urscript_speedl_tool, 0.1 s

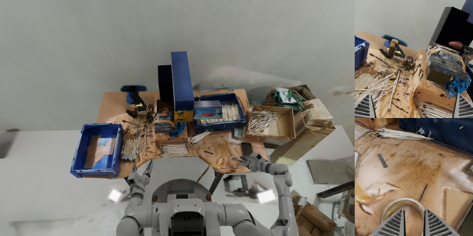R 451 1366 568, -46 71 53, 75 -1 66, 27. L -224 1220 485, 1 35 94, 93 -34 12, 119. Camera 1445, 0 83 56, 100 0 0

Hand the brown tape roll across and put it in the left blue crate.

speedl(in_tool([-0.032, 0.037, 0.002, 0.09, -0.09, -0.06]), a=5) # right
rq_move(197) # right
speedl(in_tool([0.000, 0.000, 0.000, 0.00, 0.00, 0.00]), a=5) # left
rq_move(2) # left
